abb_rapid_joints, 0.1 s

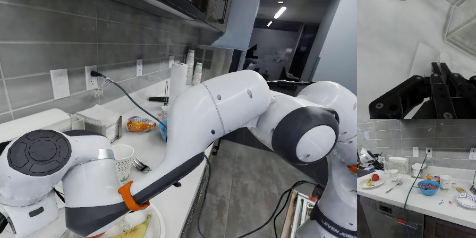R joints 45 58 1 -60 -46 143 -148, 668 599 58, 64 8 -76, 55 -74 39, 9. Camera 182 647 487, 51 -76 -40, -79 -60 13
MoveAbsJ [45.0,58.2,1.3,-59.5,-46.3,142.8,-147.6], vmax, fine, tool0;
g_MoveTo 8.6;

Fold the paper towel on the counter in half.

MoveAbsJ [44.8,60.9,1.8,-55.4,-45.5,141.0,-149.9], vmax, fine, tool0;
g_MoveTo 0.0;
